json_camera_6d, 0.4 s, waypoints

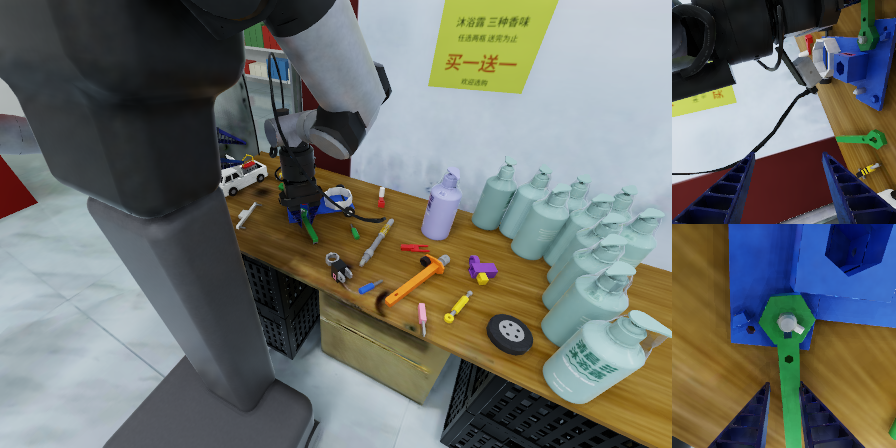R -91 -3 869, 0 77 64, 94 -22 27, 27. L -264 -198 814, 91 2 41, -31 69 65, 61. Camera 585, 1 -77 -64
{"right": {"position": [-0.091, -0.003, 0.869], "rotation": [-0.351, -0.598, 0.720, 0.936, -0.225, 0.269], "gripper": 0.027}, "left": {"position": [-0.264, -0.198, 0.814], "rotation": [0.268, 0.720, -0.641, -0.306, 0.694, 0.651], "gripper": 0.061}}

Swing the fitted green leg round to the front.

{"right": {"position": [-0.120, -0.004, 0.868], "rotation": [0.071, -0.642, 0.764, 0.997, 0.053, -0.048], "gripper": 0.028}, "left": {"position": [-0.264, -0.198, 0.814], "rotation": [0.268, 0.720, -0.640, -0.306, 0.694, 0.652], "gripper": 0.060}}
